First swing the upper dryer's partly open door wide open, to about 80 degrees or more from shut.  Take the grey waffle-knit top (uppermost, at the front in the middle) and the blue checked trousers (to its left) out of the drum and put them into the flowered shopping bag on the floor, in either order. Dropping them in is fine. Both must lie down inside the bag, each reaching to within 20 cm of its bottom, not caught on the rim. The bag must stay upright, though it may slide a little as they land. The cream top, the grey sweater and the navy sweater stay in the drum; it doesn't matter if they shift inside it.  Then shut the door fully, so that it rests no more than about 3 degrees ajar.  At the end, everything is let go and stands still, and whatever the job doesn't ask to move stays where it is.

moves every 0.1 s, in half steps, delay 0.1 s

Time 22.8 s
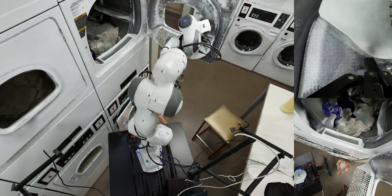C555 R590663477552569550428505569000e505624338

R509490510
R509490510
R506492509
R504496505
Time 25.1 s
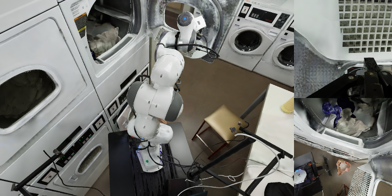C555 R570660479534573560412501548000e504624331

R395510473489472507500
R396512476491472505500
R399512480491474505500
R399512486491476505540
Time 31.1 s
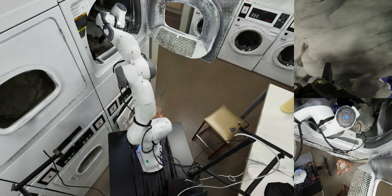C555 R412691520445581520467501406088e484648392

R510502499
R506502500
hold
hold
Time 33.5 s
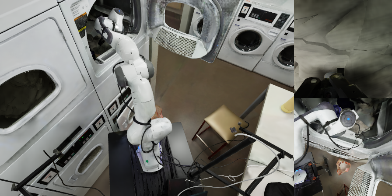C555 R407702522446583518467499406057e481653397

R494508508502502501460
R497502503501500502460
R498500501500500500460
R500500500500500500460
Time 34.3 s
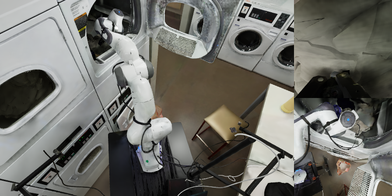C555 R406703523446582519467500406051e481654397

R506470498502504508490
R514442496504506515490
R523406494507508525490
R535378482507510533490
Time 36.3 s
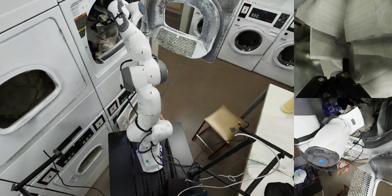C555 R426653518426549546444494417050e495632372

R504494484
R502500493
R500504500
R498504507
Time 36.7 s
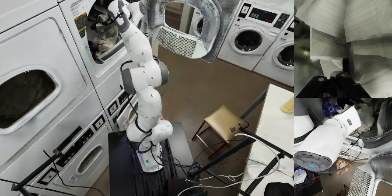C555 R427652515426548546445494417050e495630369

R498502507
R498500507
R498498509
R498498507
R498500507
R498498507
R498498507
R498498507
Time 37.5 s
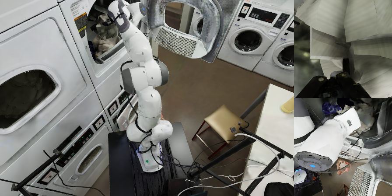C555 R427652515426549546445494417050e495630369

R498496507
R497496505
R497496503
hold
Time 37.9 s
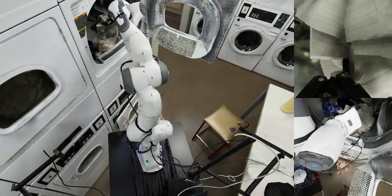C555 R427652516426548546445494417050e495631370

hold
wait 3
R522488482501506502490
R542472466503512503490
R547470460505512505490
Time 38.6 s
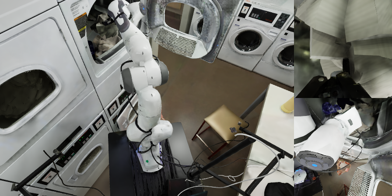C555 R427650517425547547444494417050e496630368

R563466441505516505490
R572466429507518502490
R580468420507520502490
R587474414506520500490
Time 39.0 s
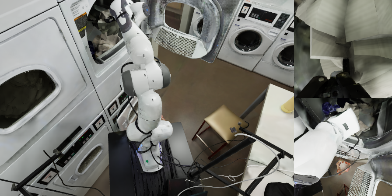C555 R435643512427542554438494422050e497628360

R592480411506520498490
R594486410503518497490
R596494412503518495490
R599500413500516494490
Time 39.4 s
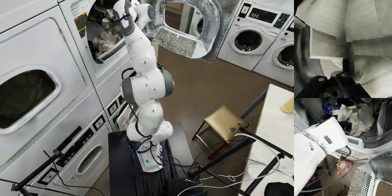C555 R446638504432541561432496427050e498625348

R597506416498516492490
R600514417495514491490
R600520417492512488490
R600524417490512486490
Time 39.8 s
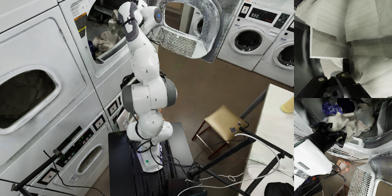C555 R457636497437541565428499431050e500624338

R600530417488510485490
R598532417486510485490
R596534418484510486490
R595544422484510486490
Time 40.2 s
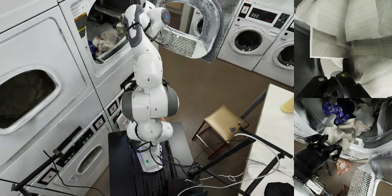C555 R471637488443548567425502434050e500624328

R594554425483508484490
R590560428483508484490
R585570433481508484490
R581578439481508484490
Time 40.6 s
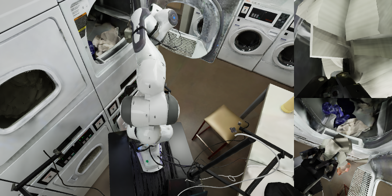C555 R484643481449556565423505436050e500625323

R577582442481506484490
R572588445483506484490
R567594449483504484490
R563596450485504481490
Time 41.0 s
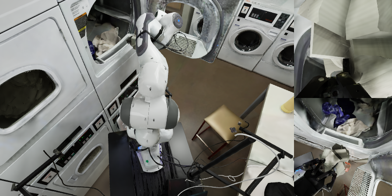C555 R493654477455564562422505438050e499626321

R560600453485500481490
R556602456485500481490
R555600458487500483490
R552602463487498483490
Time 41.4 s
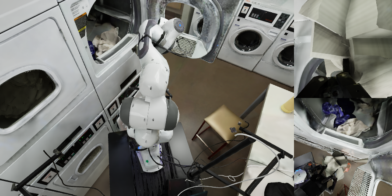C555 R500667474460571558422507438050e499626320

R550604470487498483490
R549606474489498482490
R549608481488498480490
R549610482488498480490
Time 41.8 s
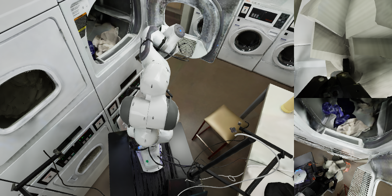C555 R504678472463576553423508436050e499625321

R548608485489498482490
R546608485489498482490
R546608487489498482490
R544606486489498484490
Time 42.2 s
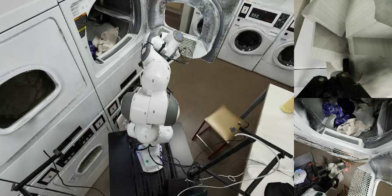C555 R510695472468582548425509435050e500625326

R542606488489496484490
R542608488489496484490
R542606488489494484490
R539608490491494484490
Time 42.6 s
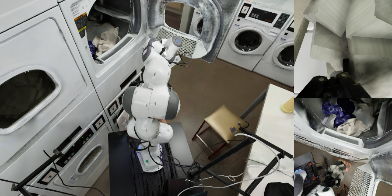C555 R513707472472585544426510433050e501624332

R537608492491494484490
R535606492492494486490
R533606493492494486490
R529606494492492486490
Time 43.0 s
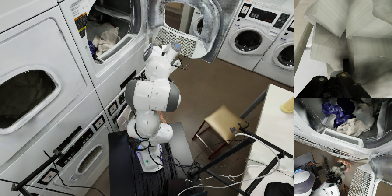C555 R518723473476589539429511431050e503624341

R528606495492492486490
R524606498492492488490
R522606498492492488490
R521604501493492489490
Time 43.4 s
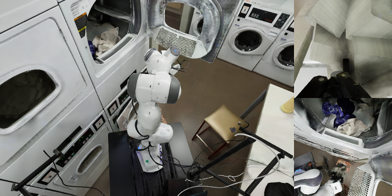C555 R521738474479591535431512428050e505625351

R519602503494490491490
R517600508495490491490
R518598514496492493490
R519598516496492493490
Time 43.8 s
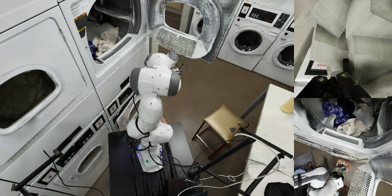C555 R522752474481593531434512425050e506628361

R517598516496492493490
R517592516495492491490
R512570513498492492490
R509558512498494494490
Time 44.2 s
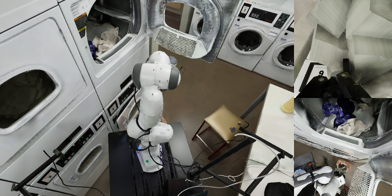C555 R525766476483594528437511423050e508632372

R507548511499494496490
R508540506499494496490
R507536504499496496490
R507530502
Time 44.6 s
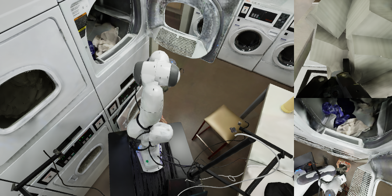C555 R525774478484595526439511421050e509636379

R506526500501496496490
R506522500
R508520498
R508518498
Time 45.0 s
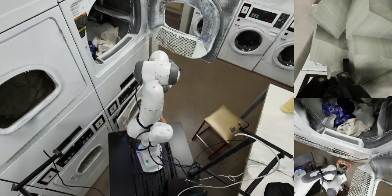C555 R526778479484595526440512421050e509638382

R508516498499498498490
R507510496
R507506496
R507502494
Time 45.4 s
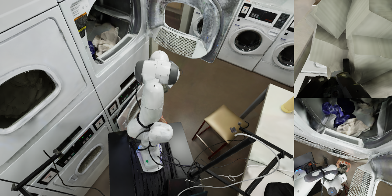C555 R526780479485596525440511420049e510639384

R506498492
R506498492
R506498490
R506498490
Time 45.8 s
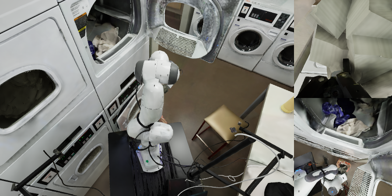C555 R526780480485596525441511420049e510640385

R504498491
R500498492
R498498492
R497498490
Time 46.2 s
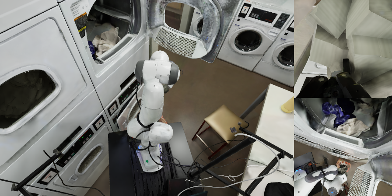C555 R527780479485596525441512420049e510640385

R498496492
R498496494
R499494496
R499494498
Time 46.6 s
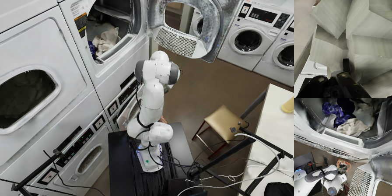C555 R527781479485596525441512420049e510639385

R499494498
R499496498
hold
hold
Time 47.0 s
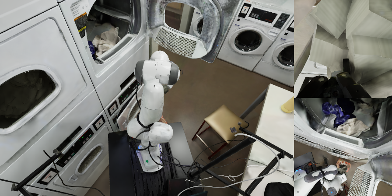C555 R527780479485596525441512420049e510639384

hold
hold
hold
R500500500500500500539
R500500500500500500539
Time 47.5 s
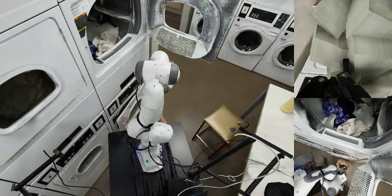C555 R527780478485596525441512420049e510639384

R500500500500500500539
R500502500500500500530
R499506498498500501521
R499510496498500501512
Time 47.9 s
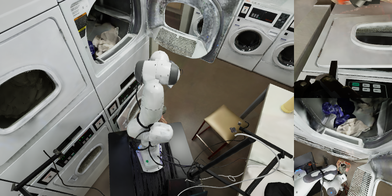C555 R527779479485595526441513420080e510639383

R499510496
R499508498
R500506500
R501506502
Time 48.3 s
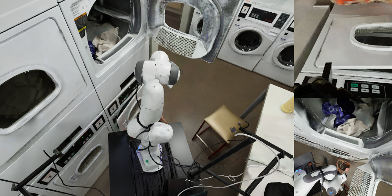C555 R527779478485596526441512420088e510639383

R501506502
R501504502
R501504502
R501502504
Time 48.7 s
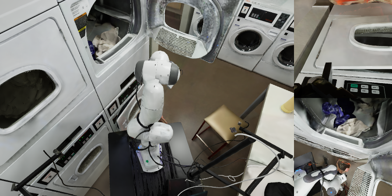C555 R527780478485596525441512420088e510639384

R501502504
R501500504
R502500506
R502500506
R500498506
R499500504
hold
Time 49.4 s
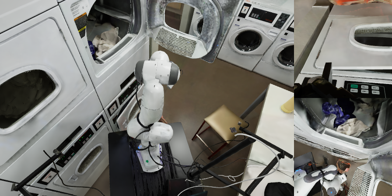C555 R527780478485596525441512420088e510639384

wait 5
R489470499501502502500
R479440499502504506500
R464400497503508510500
R450368493505512511500
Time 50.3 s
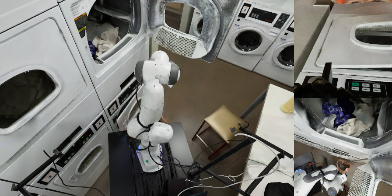C555 R526778479485595526441512420088e510638382

R442348487506512513500
R439342475504512514500
R439346465502512514500
R441350460500514515500
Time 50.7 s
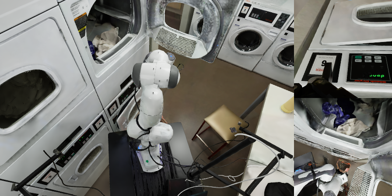C555 R518755483479593530436510424088e507631370

R443356459500514516500
R444358461500514516500
R442362464500514516500
R441364466500512516500
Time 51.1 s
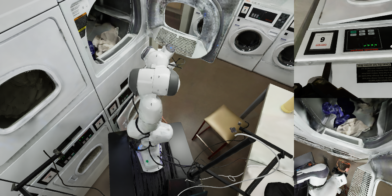C555 R512737482475591532431506428088e505627357

R436364472498512517500
R432364479498510517500
R427366489498508517500
R422368494498506517500
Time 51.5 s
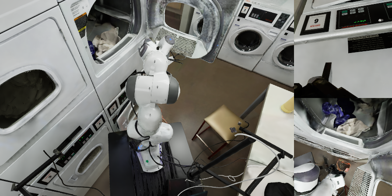C555 R502714480469589534427500432088e503624345

R415376500496504518500
R410380504496504518500
R402390512496500518500
R395396518495498520500
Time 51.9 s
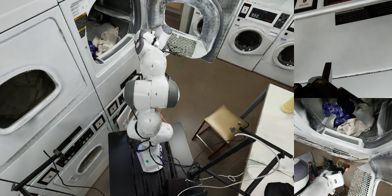C555 R490697481463586534426494433088e502624341

R394414523495496518500
R398428528496494518500
R405444532496494518500
R404460536496492518500
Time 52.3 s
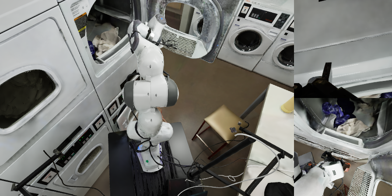C555 R477685484457584533428490431088e501624343

R401468539494490516500
R401472541494488516500
R398474542495488514500
R396478545495488514500
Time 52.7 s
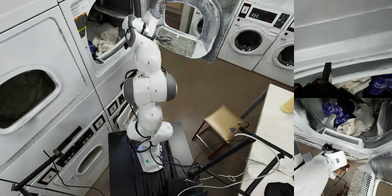C555 R465681488452583529432486428088e500625349

R398480542495488514500
R395484541493486514500
R393486541493486514500
R395488541493486512500
